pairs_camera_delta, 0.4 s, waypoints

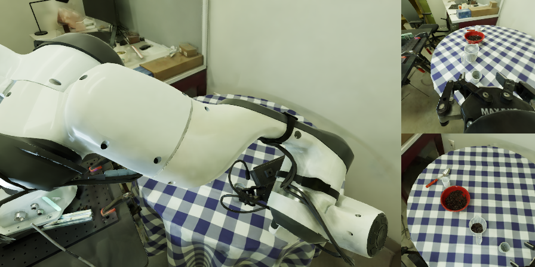R 149 149 636, -36 -3 93, 90 -28 34, 88. Camera 672, 0 -76 -65

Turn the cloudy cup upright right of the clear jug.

position x=+0 y=-1 z=+0 rotation rx=-0.2 ry=-0.1 rz=-0.2
